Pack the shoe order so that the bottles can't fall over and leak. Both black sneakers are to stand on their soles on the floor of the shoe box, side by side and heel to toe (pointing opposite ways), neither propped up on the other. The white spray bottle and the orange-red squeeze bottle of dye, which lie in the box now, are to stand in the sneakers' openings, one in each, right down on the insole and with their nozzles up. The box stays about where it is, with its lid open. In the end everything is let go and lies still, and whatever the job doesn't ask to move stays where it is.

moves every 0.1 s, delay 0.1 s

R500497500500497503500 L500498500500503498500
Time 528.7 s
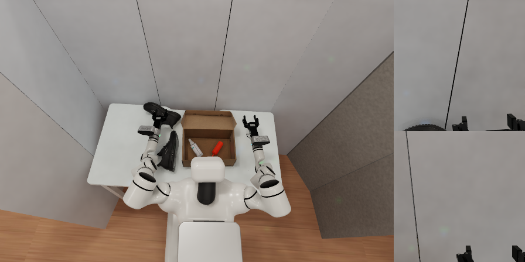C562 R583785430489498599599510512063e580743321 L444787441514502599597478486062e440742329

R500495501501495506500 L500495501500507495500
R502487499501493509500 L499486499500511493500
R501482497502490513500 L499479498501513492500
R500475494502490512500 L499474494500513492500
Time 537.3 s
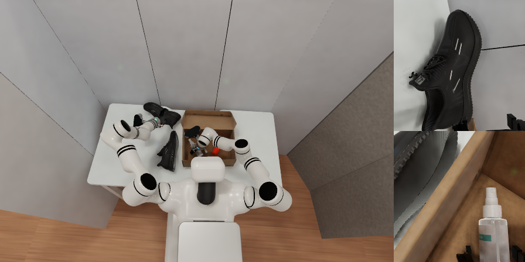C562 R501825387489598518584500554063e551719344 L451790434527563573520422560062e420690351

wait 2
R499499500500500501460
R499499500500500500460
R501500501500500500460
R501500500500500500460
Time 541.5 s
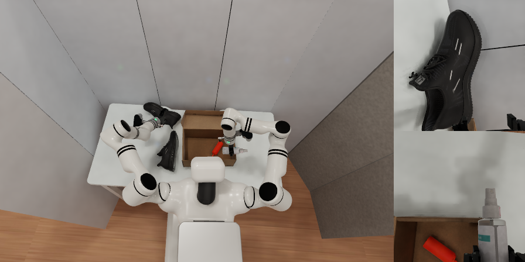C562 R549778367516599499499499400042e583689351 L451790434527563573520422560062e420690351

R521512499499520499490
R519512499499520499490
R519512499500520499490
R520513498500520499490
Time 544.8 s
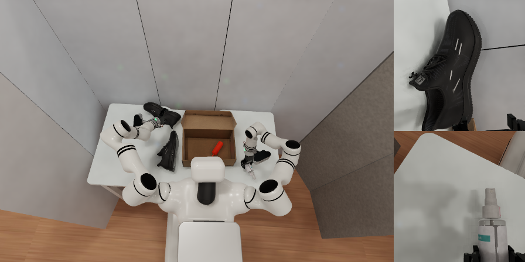C562 R578817358509598481410500457042e601711339 L451790434527563573520422560062e420690351

R498510496
R499509497
R499509498
R499509498
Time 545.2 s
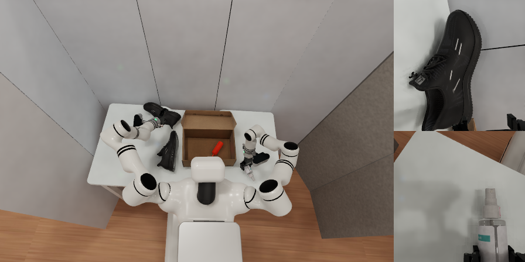C562 R578821357509598481410500457042e600714338 L451790434527563573520422560062e420690351

R499508498
R499508498
R499508498
R499506499
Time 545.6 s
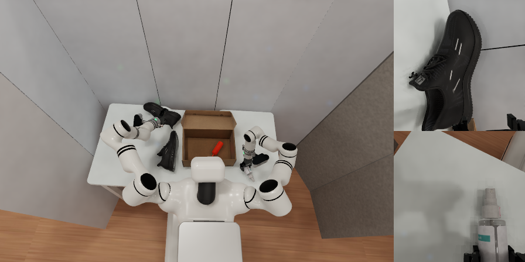C562 R578824356509598481409500457042e599715338 L451790434527563573520422560062e420690351

R499503498
R499501499
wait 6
R500500500500500500518
R500500500500500500518
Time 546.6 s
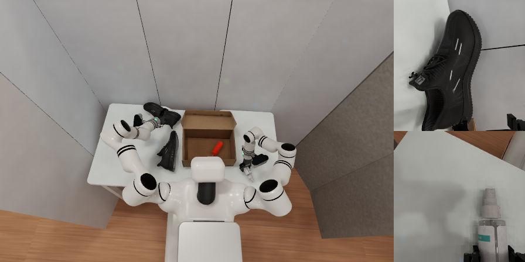C562 R578825356509598481410500457042e598716338 L451790434527563573520422560062e420690351

R500500500500500500515
hold
hold
hold
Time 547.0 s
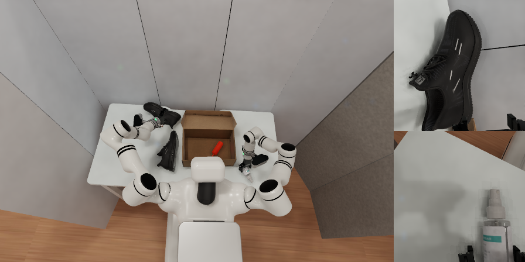C562 R578825356509598481410500457058e598716338 L451790434527563573520422560062e420690351

hold
R499486503
R499472505
R510461506501493501500
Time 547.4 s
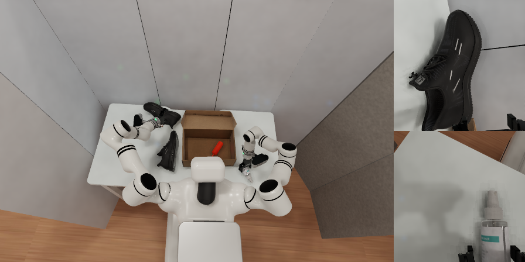C562 R577822356508598480410499457058e599714338 L451790434527563573520422560062e420690351

R522458503501486501500
R532466499501483501500
R534475497502482501500
R529480496502483501500
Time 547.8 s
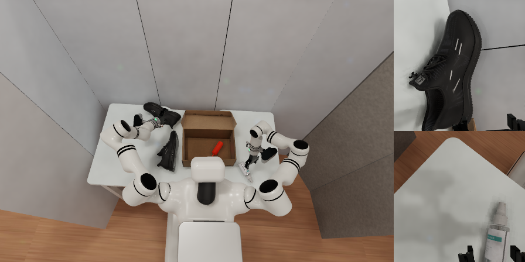C562 R585808357510598483421497438058e607704336 L451790434527563573520422560062e420690351

R521481499502482502500
R510482503501482502500
R503483505501482501500
R494484509501481501500
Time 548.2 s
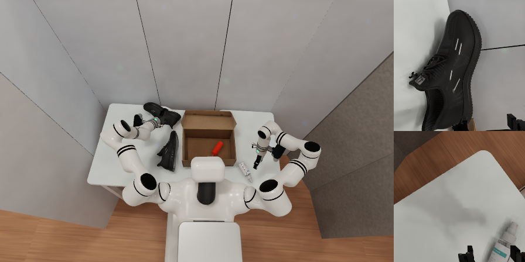C562 R591801356511599487442496419058e613698332 L451790434527563573520422560062e420690351

R489484511502481501500
R483485513502481501500
R481486514501481501500
R476487516501480501500
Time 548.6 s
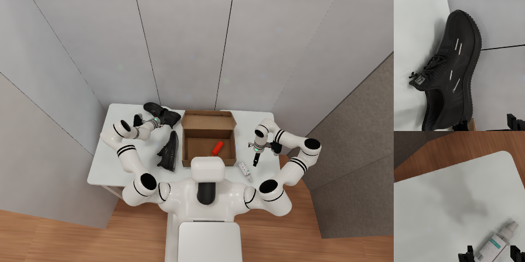C562 R586795360513599492467496406058e611694335 L451790434527563573520422560062e420690351

R472488515501480501500
R470489515501480502500
R470490515501480502500
R471492515501480501500
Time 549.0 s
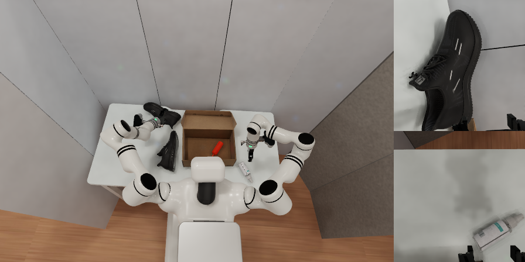C562 R576791366512599497496497400058e605693340 L451790434527563573520422560062e420690351

R471494516501480501500
R471495516501481501500
R471496516501481501500
R471498516501480501500
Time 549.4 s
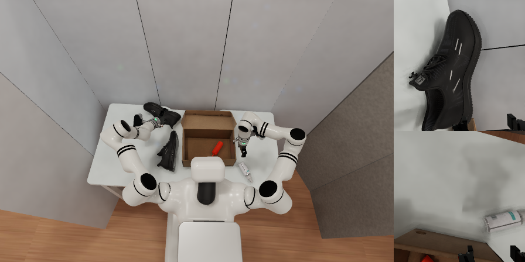C562 R564788372511599501525498403058e598692345 L451790434527563573520422560062e420690351

R471499516500480501500
R471501516500481501500
R470502515501481501500
R470504515501481501500
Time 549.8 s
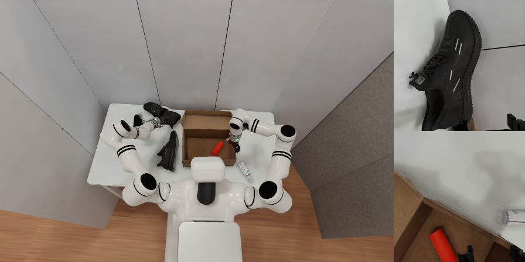C562 R553788378509599504552499414058e589693349 L451790434527563573520422560062e420690351

R470504516501481501500
R471505516500481502500
R471507515500480502500
R477518512501486501500
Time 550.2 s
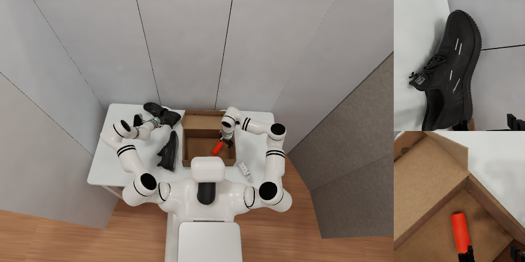C562 R542790384506600507575500433058e580695351 L451790434527563573520422560062e420690351

R483527509501491501500
R488527506500492500500
R491521504499495500500
R495517502
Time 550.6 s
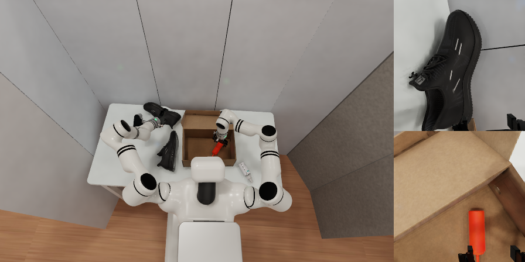C562 R536799388504600509583501445058e574701352 L451790434527563573520422560062e420690351

R498515501
R499514500
R500511500
R500509500
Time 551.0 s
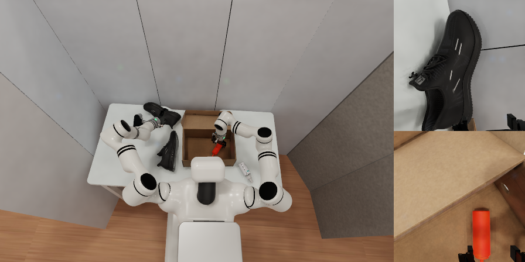C562 R535805389504600508584501446058e571704351 L451790434527563573520422560062e420690351

R500508501
R500508500
R500508500
R500507500
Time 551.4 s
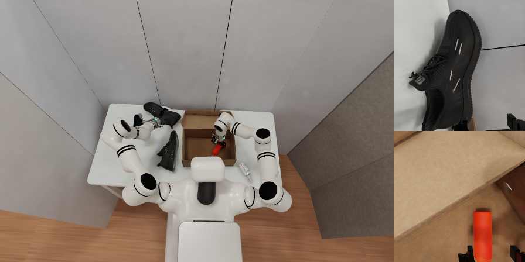C562 R535808389504600508584501446058e570706351 L451790434527563573520422560062e420690351

R500504500
R500502500
hold
hold
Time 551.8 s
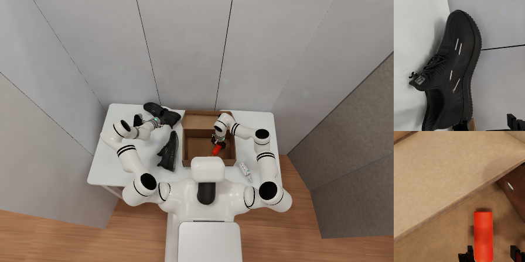C562 R535809389504600508584501446058e570707351 L451790434527563573520422560062e420690351

R500502500500499501500 L500503500
R500504500 L500506500
R501504500 L501507499
R501504501 L502508499
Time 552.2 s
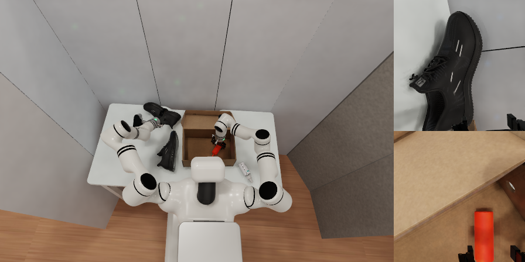C562 R535810389503600508584502446058e570708351 L451791434527563573520422560062e420691351

R500504501 L502508500
R500504500 L502508499
R500504500 L502508498499499499500
R500505500 L502509499
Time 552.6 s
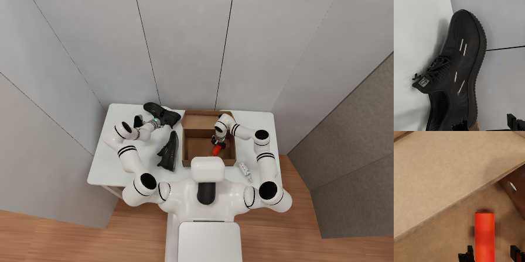C562 R535812389503600508584502446058e570708350 L451794434527563573520422560062e421693351

R500504500 L502508499
R500504500 L502508499
R500505501 L502508499
R500504500 L501508499
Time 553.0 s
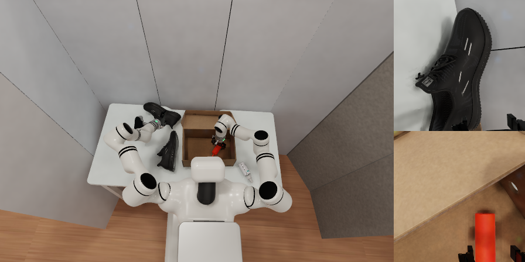C562 R535813390503600508584502446058e569709350 L451796435527563573519422560062e421696351

R500504500 L501509498
R500505500 L501509499
R500504500 L502508499
R499504500 L502508499
